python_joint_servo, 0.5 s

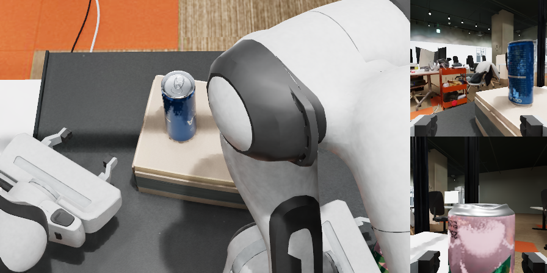R joints 26 58 7 -138 -78 88 -118, 275 -286 83, 32 -95 -1, -95 -32 -1, 75. L joints 38 45 -18 -148 -126 99 -116, 427 190 140, 84 -54 -9, -54 -84 -2, 76. Camera -44 5 1000, 50 0 -87, -1 -100 0
right.servo_j([0.457, 1.011, 0.123, -2.415, -1.359, 1.532, -2.056])
right.gripper.move(0.075)
left.servo_j([0.657, 0.788, -0.322, -2.592, -2.208, 1.725, -2.028])
left.gripper.move(0.076)

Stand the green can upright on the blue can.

left.servo_j([0.691, 0.681, -0.279, -2.633, -2.138, 1.785, -2.135])
left.gripper.move(0.078)
